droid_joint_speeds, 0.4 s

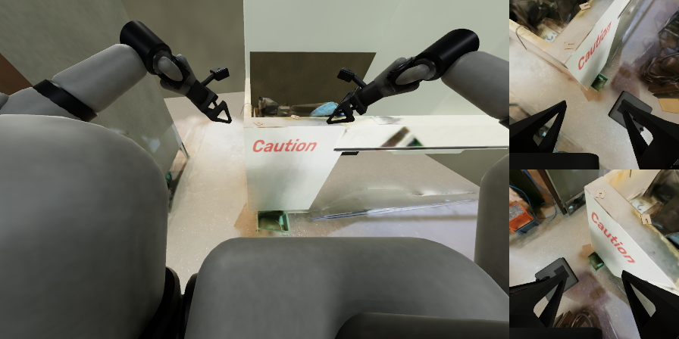R joints -45 68 -16 -115 40 57 -56, 553 -229 152, 35 51 -79, 82 -58 0, 89. L joints -49 61 -22 -118 45 64 -46, 551 169 154, 36 -51 -78, -82 -57 0, 89. Torso joints 678. Base. Camera 63 59 388, 69 -1 -73, 0 -100 1

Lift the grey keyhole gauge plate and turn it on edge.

[0.00, 0.00, 0.00, 0.00, 0.00, 0.00, 0.00, 0.01, 0.00, 0.00, 0.00, 0.00, 0.00, 0.00, 0.00, 0.01, 0.000, 0.049, -0.002, 0.000]
